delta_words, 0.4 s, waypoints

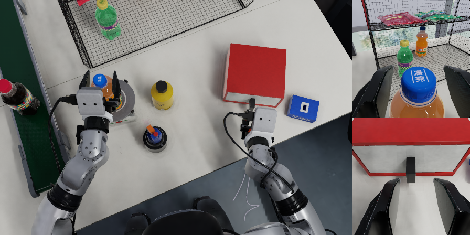R 204 876 271, 11 50 86, 99 0 -13, 36. L -164 721 312, 1 6 100, 100 1 -2, 53. Camera 941, 0 96 29, 100 0 0

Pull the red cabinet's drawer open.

R left 1 down 24 away 31 tipaway 0 close 1 L right 0 open 1
